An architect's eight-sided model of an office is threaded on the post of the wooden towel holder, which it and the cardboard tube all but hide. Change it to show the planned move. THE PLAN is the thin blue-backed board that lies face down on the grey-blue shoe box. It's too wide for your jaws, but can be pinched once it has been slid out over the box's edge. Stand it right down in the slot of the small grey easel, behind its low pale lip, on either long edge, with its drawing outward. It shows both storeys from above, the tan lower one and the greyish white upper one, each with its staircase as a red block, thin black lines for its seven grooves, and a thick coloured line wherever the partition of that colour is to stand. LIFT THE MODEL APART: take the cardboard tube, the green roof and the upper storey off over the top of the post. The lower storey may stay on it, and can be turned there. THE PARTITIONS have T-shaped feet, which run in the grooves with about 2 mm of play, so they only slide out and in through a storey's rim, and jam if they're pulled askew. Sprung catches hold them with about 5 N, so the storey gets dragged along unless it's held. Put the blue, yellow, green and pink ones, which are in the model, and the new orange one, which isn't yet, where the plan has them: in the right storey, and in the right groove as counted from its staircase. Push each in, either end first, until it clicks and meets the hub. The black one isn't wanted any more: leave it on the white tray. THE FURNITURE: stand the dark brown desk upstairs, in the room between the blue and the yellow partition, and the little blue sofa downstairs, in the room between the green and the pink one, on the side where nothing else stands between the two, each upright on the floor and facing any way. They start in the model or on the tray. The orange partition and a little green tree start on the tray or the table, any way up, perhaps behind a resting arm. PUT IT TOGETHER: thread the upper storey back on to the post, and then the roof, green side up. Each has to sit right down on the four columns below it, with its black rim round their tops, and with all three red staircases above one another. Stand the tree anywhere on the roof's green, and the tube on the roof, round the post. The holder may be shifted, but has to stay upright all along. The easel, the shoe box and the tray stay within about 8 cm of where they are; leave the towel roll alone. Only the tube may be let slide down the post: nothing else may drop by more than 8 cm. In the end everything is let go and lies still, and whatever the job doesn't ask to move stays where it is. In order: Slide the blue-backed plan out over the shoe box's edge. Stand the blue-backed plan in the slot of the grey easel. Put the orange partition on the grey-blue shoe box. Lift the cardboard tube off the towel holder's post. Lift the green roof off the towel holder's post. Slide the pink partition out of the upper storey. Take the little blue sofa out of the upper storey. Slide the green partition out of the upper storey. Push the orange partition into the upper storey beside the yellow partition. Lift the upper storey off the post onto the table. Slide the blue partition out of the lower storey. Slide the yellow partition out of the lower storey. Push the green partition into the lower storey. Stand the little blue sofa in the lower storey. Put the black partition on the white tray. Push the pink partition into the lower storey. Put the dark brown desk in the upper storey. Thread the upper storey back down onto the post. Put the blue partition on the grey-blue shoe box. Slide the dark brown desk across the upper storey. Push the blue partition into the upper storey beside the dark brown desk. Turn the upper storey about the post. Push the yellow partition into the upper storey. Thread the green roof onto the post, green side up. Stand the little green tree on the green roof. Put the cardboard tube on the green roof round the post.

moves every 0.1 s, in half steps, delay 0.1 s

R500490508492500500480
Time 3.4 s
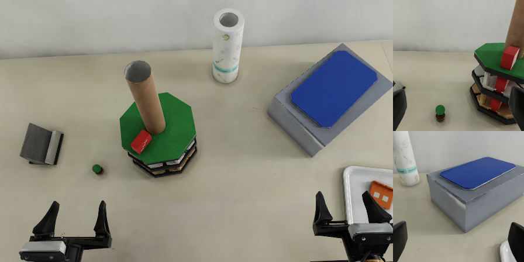C567 R581671283500526597600503500100 L435664277503519598600495498100

R499482516484500499480
R500466544470500501491
R499452570462502500500
R501452604458502500500
R504458624458504500500
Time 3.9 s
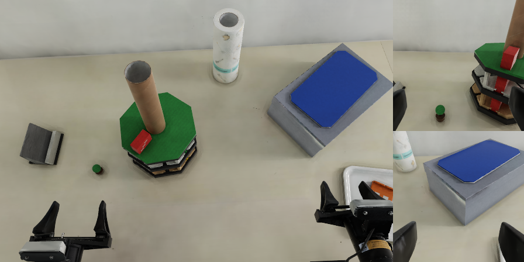C567 R581666293500549587600503498081 L435664277503519598600495498100

R512456637466510502500
R520450639472516505500
R532450638478522505500
R540452638482524503500
R550468640484528503500
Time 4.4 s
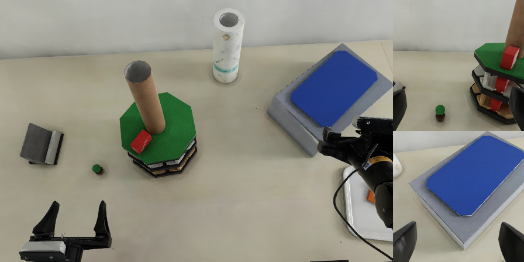C567 R585657322506567574599506487081 L435664277503519598600495498100

R558474641486532501500
R564490639486534501500
R570502637486536499500
R576518634490540500500
R580528630490542498500
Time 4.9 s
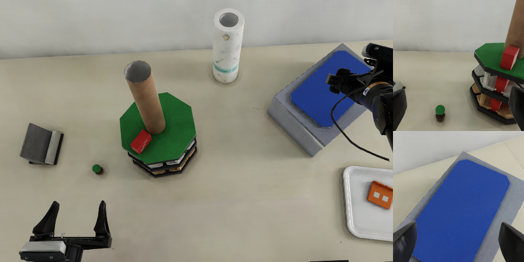C567 R596655352521573565593505464081 L435664277503519598600495498100

R587542620494546498500
R593552614494546496500
R596564600498548494500
R598572591498550494500
R581564564500544494500
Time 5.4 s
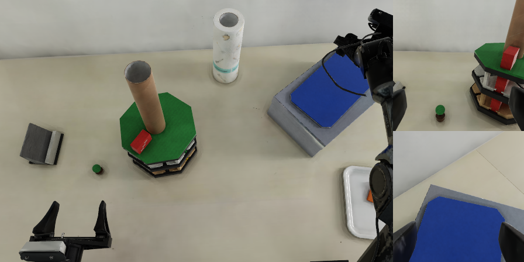C567 R613668377541575552578502437081 L435664277503519598600495498100

R566550541500534494500
R541524518502520494500
R524504507502510496500
R516494501502506496500
R512490501
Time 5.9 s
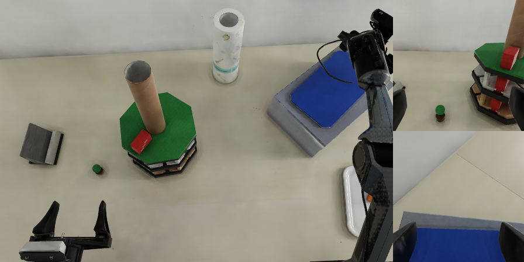C567 R620676382549574546568500427081 L435664277503519598600495498100

R512492499
R510494498
R508498498
R506500498
R504500500
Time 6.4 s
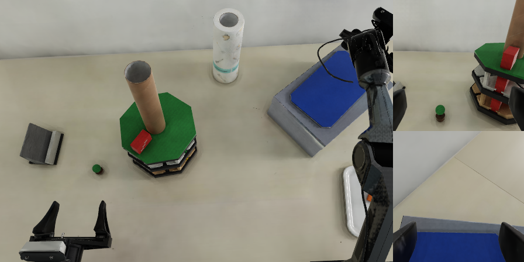C567 R621675382551573546567500426081 L435664277503519598600495498100

hold
hold
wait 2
R504508502
R510516506
R517534515 L500492508492500500460
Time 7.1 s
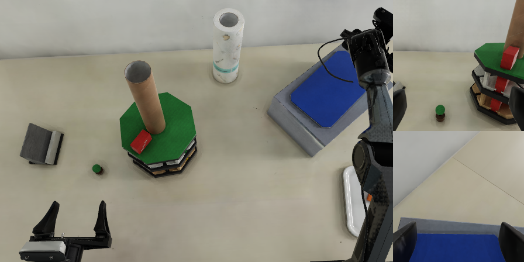C567 R622676382551573545567499426081 L435664277503519598600495498100

R525548521 L499484518486500499460
R523550523 L500468546472500499460
R519548523 L499452572464498498475
R509538518 L503456602460500498488
R501530514 L509470621458502496500
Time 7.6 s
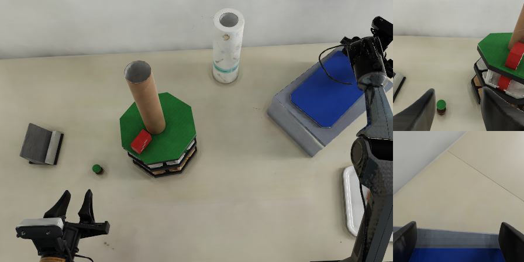C567 R626687385551574544566498425081 L434659290502544590600494500041

R498520510 L541480610471508485500
R498518508 L574482595481514475500
R492516498 L611480571492518462500
R486514489 L634472556498518452500
R477514475498502502500 L646470545501514444500
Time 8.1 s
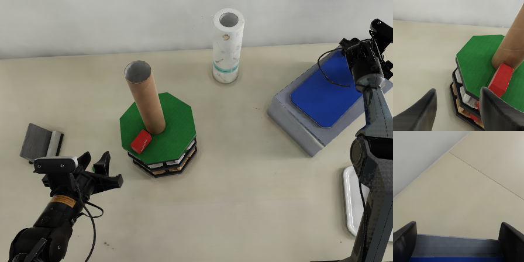C567 R627688385552572546566501425081 L450657305519553583597479491041

R466516462496506502500 L652472541499512442500
R460516452496510502500 L652480539495506440500
R452518450498510504500 L652486537493504440500
R448518452496510504500 L653492533493498442500
R446518451496508504500 L651500533491494442500
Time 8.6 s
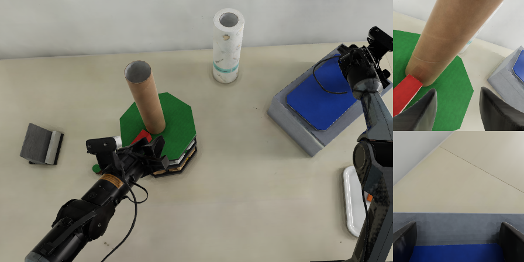C567 R623687377555572543561501421081 L481656312545544578581443486041

R446520449496508504500 L647512531490490446500
R444520447496510504500 L645520531490488446500
R446520447496510504500 L643530527492484446500
R448522448494512504500 L639538524493480444500
R456522456494510504500 L635548520496478446500
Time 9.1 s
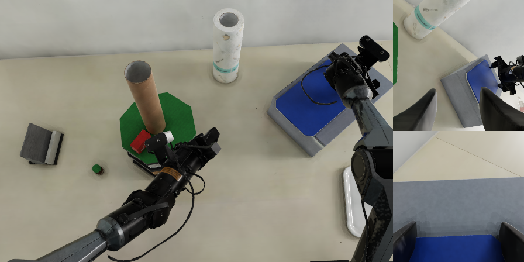C567 R614687370557571540556501417081 L512663317552533579556417497041

R462524462494508504500 L631556518498478446500
R471510471494504504500 L626562514502478446500
R479496477494502504500 L622568512505478444500
R471466473494500502500 L618570507507478444500
R463438468494500502500 L612572505509480442500
